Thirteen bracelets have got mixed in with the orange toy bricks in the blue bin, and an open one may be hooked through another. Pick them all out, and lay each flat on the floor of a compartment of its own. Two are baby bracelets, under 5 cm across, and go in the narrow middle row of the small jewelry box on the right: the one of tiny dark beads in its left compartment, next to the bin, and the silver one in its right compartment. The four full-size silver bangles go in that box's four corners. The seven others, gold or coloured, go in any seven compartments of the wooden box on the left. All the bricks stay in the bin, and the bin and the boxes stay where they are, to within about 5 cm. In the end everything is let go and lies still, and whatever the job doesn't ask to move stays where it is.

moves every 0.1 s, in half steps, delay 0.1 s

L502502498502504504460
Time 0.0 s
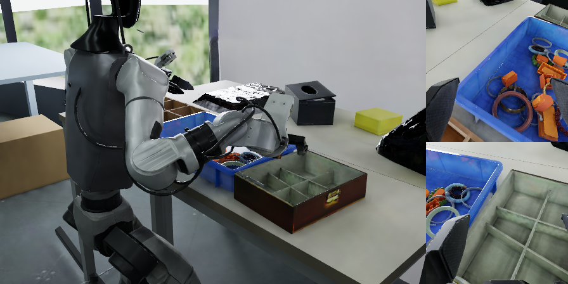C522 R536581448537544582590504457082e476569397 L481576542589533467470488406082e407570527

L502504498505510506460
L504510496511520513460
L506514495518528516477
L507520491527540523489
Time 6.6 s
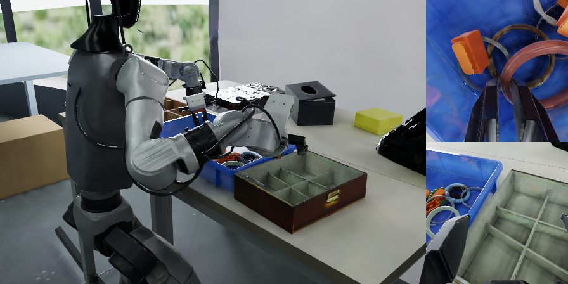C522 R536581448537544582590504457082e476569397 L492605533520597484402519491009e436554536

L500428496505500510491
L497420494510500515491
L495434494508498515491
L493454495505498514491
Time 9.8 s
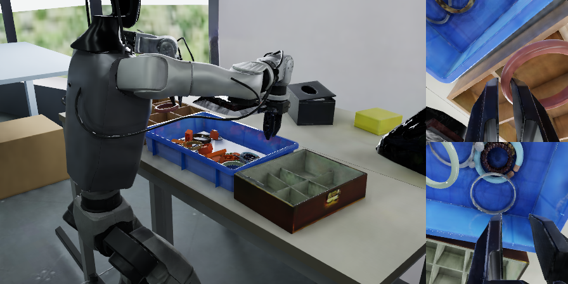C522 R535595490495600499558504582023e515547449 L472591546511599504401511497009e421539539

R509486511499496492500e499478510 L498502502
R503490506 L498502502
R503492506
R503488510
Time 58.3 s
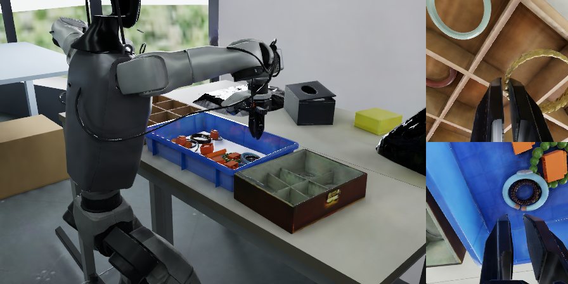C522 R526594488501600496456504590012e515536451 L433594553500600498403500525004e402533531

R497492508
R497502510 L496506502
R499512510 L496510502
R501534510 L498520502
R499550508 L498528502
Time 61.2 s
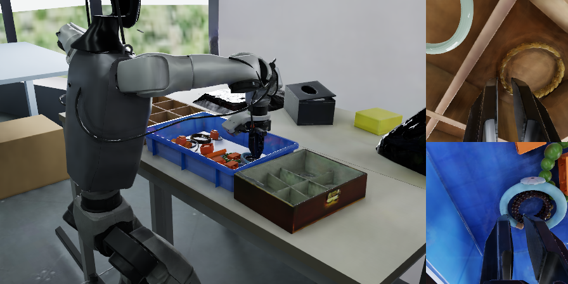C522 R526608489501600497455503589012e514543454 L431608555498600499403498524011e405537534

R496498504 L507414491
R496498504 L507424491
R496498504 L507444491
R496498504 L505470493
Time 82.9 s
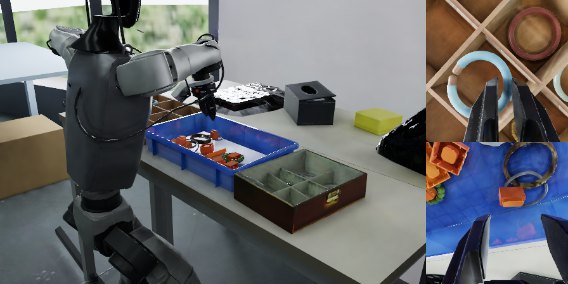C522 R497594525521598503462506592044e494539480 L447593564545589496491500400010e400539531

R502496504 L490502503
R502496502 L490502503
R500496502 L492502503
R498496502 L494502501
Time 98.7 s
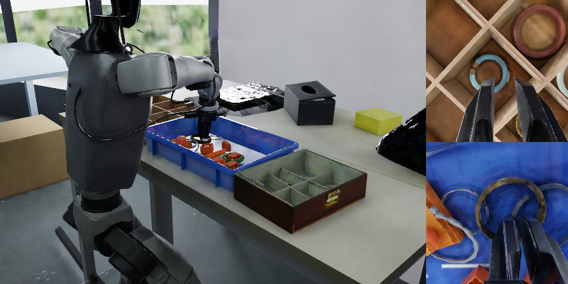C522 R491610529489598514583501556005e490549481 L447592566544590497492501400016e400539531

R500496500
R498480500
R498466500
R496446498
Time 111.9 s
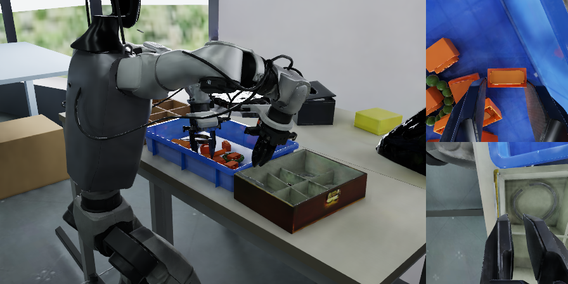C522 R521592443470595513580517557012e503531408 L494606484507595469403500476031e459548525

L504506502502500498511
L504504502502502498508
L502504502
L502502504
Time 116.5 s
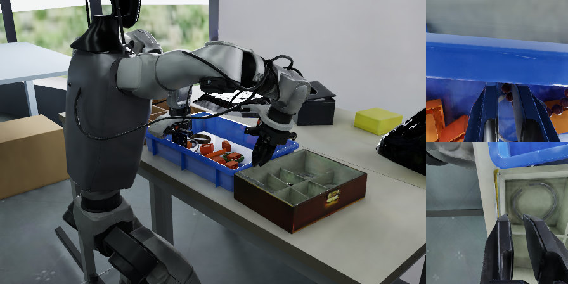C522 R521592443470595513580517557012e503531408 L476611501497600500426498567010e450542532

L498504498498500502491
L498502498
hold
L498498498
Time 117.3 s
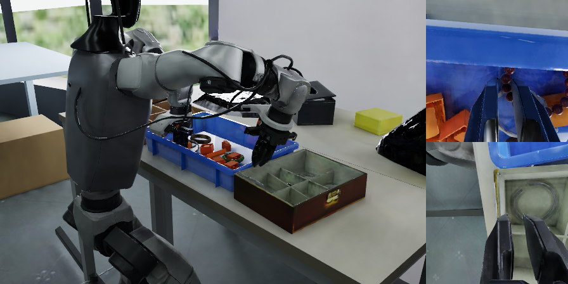C522 R521592443470595513580517557012e503531408 L477608502498600501425498567010e449540532

L493428493492500503491e475470511
L493426491490500503491e473472511
L495428488490502503491
L497444490492502503491
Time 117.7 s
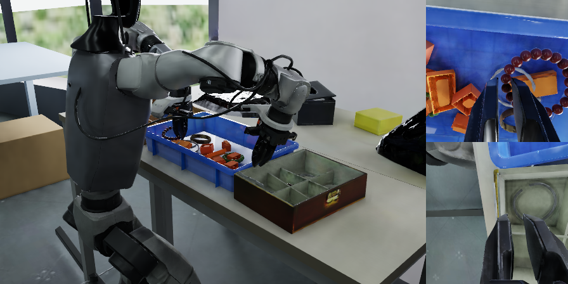C522 R521592443470595513580517557012e503531408 L477597503497600499425499566010e446535534

L497460490492500503491
L497480492494500503491
L497490494
L498496496
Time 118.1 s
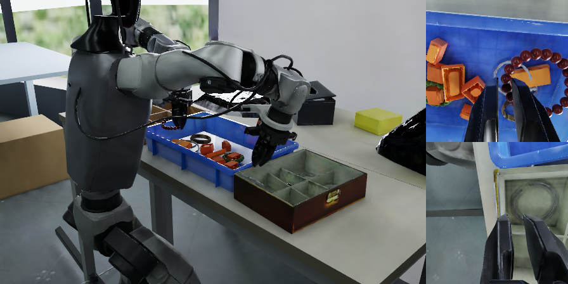C522 R521592443470595513580517557012e503531408 L477591502496600497426499567010e444532534

L498496496
L500498496
L500498496
L500498496
L500498496
L498498496
L500498496
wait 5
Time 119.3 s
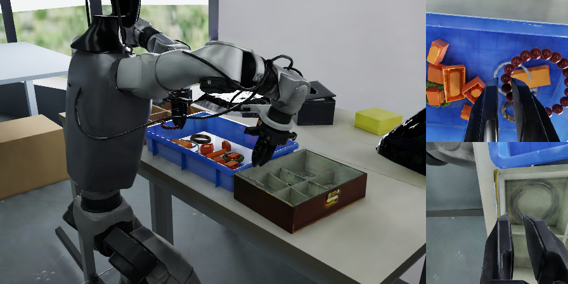C522 R521592443470595513580517557012e503531408 L476591501496600496426500567010e444532534

hold
hold
hold
R495500511498494498510 L495500511498494498491
R488500519498488496510 L488500521498488498491
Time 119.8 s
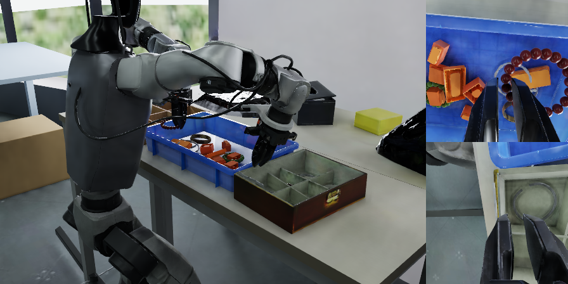C522 R521592443470595513580517557013e503531408 L476591501496600496425500567010e443532534

R476502543497472492506 L475502547495472494491
R466504560499460490500 L464504562495462494491
R449504586499442486500 L449506592495446490491
R438502603498432482500 L441506607495438488491
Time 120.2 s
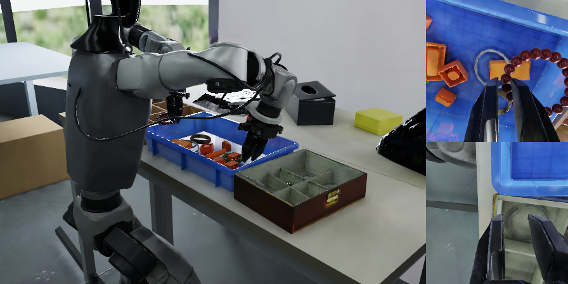C522 R515592453472596505566515574021e507532415 L471590513502600492411506545010e429532536

R430502618500422480500 L432508622495430486491
R430502620502420478500 L433508626495430486491
R429502624504418477500 L432506634498426484491
R431502626508418477500 L432506634500424484491
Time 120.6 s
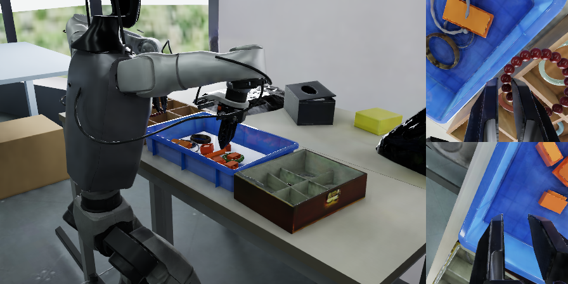C522 R500593475483598494520509597021e514535434 L459590536516599494401516500010e409532534

R437502623510424479500 L430506636501422486491
R444500621512428481500 L430506636501420486491
R456500601510440483500 L428502640504418483491
R465500586510448485500 L425502643506416485491
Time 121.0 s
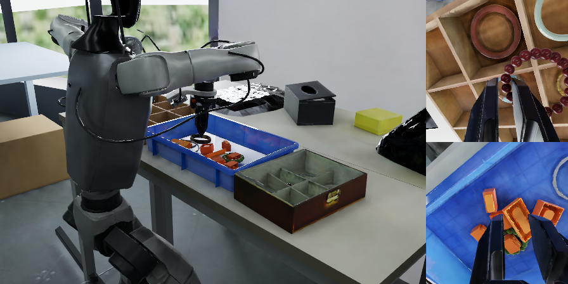C522 R489594494494600494479504598021e513537455 L449590558525597505412524460010e402532531

R480498560509466489500 L424502641509418487491
R487498544507474493500 L424504637511420487491
R497496524504486496500 L432504618511430491491
R499496514502492496500e489480511 L438504601509440493491
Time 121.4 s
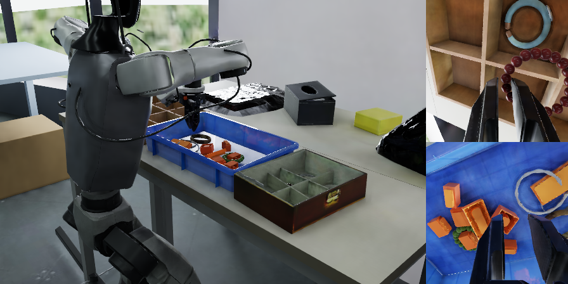C522 R484594504499600498459502591021e508537465 L438591581527594522441534427010e404533532

R503496506e493476507 L451502572508456495491
L457502553506466497491
L471502527504482500491
L479504514502490502491e498514502
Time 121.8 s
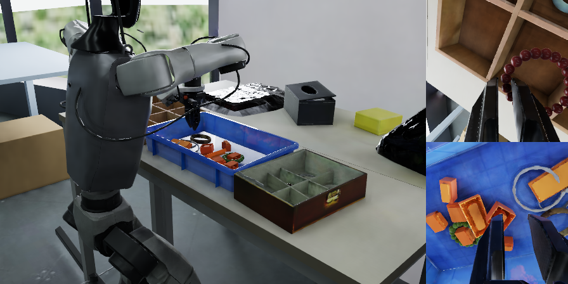C522 R485594504501600498457502590021e507535467 L433591593524592532461539417010e408536535

R498496502 L482502504
R498498502 L486498505
L491492507
L486500503
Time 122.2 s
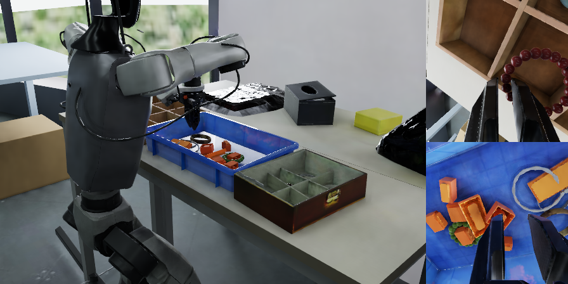C522 R485594505501600498457502590021e507535467 L433591593524592532463539416010e408537535

L484502504
L484502504
L484502502
L486504501
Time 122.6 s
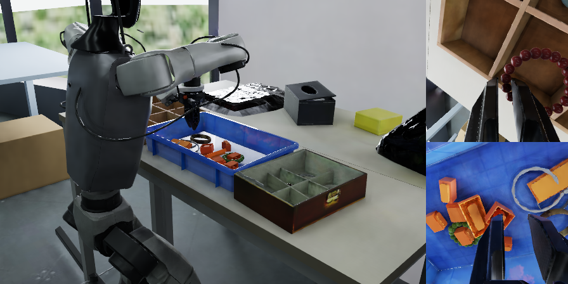C522 R485594505501600498457502590021e507535467 L433591594524591532463540416010e408537535

L486504501
L484502504
L484502502
L484502502
L484502502
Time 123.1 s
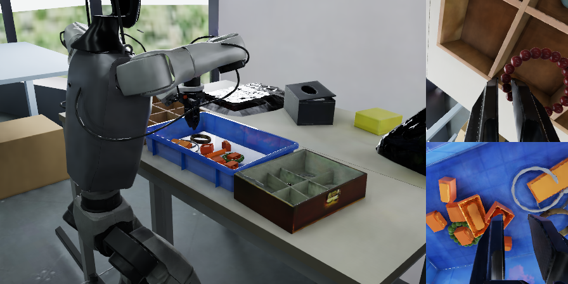C522 R485594505501600498457502590021e507535467 L433591593524592532463539416010e408537535

L484502504
L484502504
L484502504
L484502504
L484502504
L484502504
L486502501
L486502501
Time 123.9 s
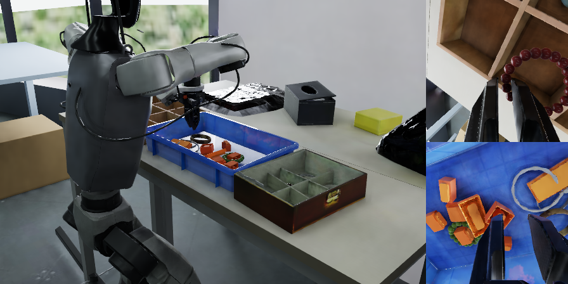C522 R485594505501600498457502590021e507535467 L432591594524592532463539416010e408537535

L486504501
L484502504
L484502504
R500510502 L484506504
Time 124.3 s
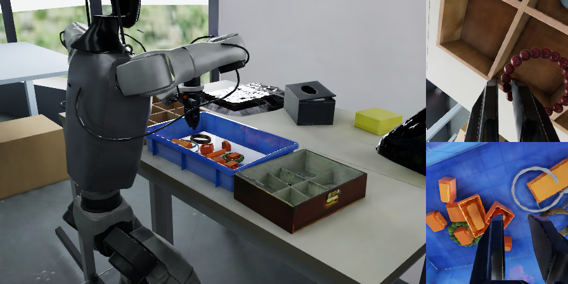C522 R485594505501600498457502590021e507535467 L433591593524592532463539416010e408537535

R500522502 L486510503
R500546502 L485522506
R502564504498500498500 L483530506
R502570504 L481542506
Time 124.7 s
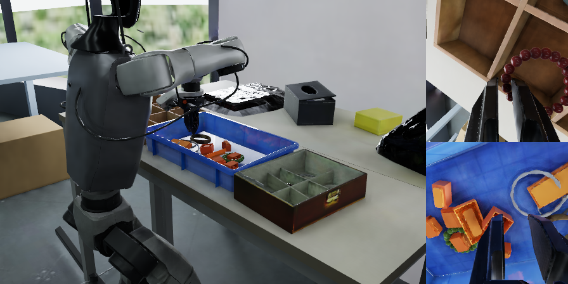C522 R484599505501600498456502590021e507537468 L432593594523592532462539416010e409539536

R506568503 L481548506
R506556499 L483550506
R506546499 L483546506504496502491
R504530500 L483538506504496502491
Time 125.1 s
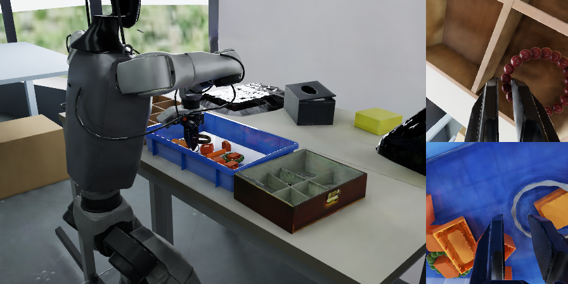C522 R484610505501600497457503590021e505544470 L432602594523592532462539416010e412543537

R504522498 L481530506504496504491
R502512498 L481518508
R500508498 L479512506502496504491
R500506498500500498479 L480506504
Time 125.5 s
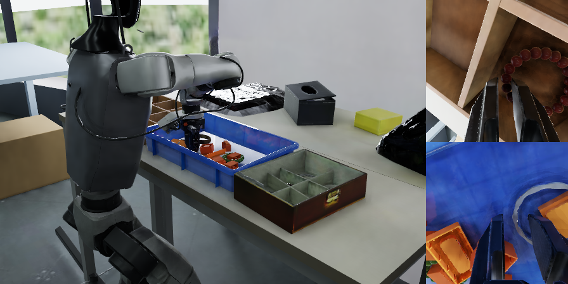C522 R485613506502600497456503590021e505546470 L433607594524591533462540416010e413547537

R500506496500500498479 L480506502
R501506492496502498491 L480506502501496506491
R501506492 L480506502501496506491
R501506492 L480506500499496506491
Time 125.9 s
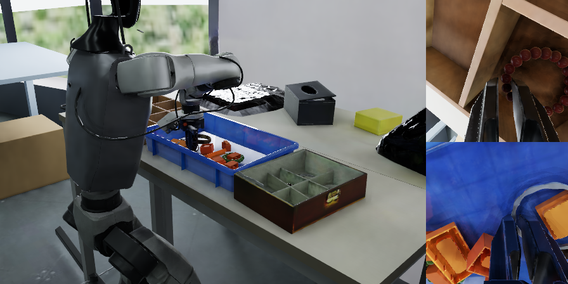C522 R484613506502600499456502590005e505546470 L433607594524591533463541417010e413547537

R501506492 L482506500
R501506492 L482506500498498504514
R501506492 L482506500500498504507
R501506492 L482504500
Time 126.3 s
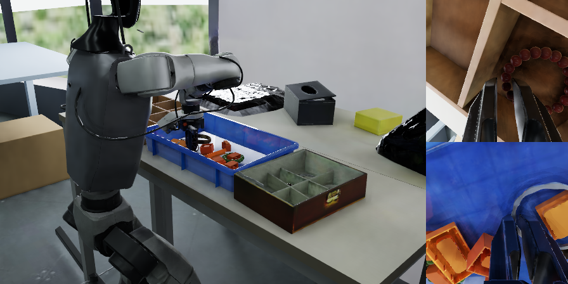C522 R484613506502600499456502590005e504546471 L432608594524591533463540416015e413547537

R501506492 L482500502
R501506492 L478500504501496506500
R501506492 L478500504501496506500
R501506492 L478500504501496506500
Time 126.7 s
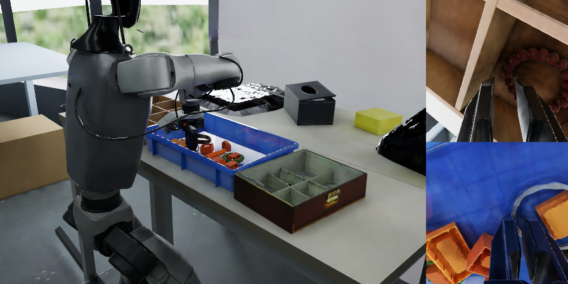C522 R484613506502600499456502590005e504546471 L433608594524591533463540416016e413547537

R501502492 L482500504
R501496492 L482500504
R501480492 L480494504
R502464496 L480490502
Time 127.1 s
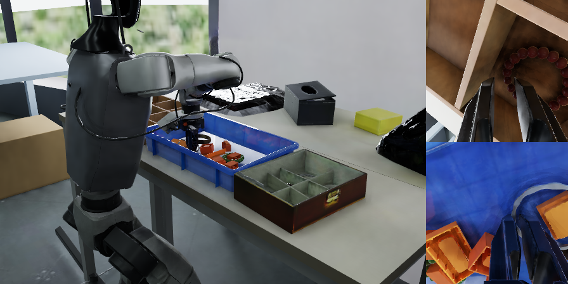C522 R485612506503600498457503590005e505545470 L432608594524591533463540416016e413547537

R498442498 L480472500
R496428496496500502496 L478458498501498506500
R494424497 L477442496501498506500
R494428497494500503496 L477438494499498508500
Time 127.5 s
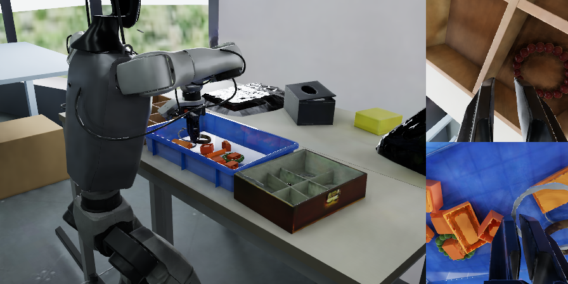C522 R486602506504600497457504590005e506539469 L433601594526590534464542417016e411543537

R493446495 L479450496499498508500
R495462494 L483466496497498508500
R498480496 L484484498499498506500
R498490498e496488500 L482494500501498506500
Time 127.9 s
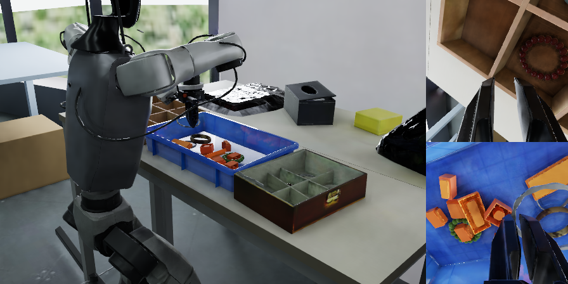C522 R485593506503600495457506590005e505534469 L432591594525591533463541416016e408538535

R498496498 L482502500
L484502502
L484502504
L484502504
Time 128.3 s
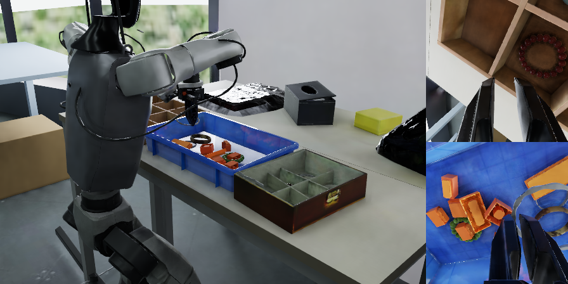C522 R485592506503600495456506590005e505533469 L432591594524591533463540416016e408537535

L484502504
L486502501
L486502501
L486502501
L484502504
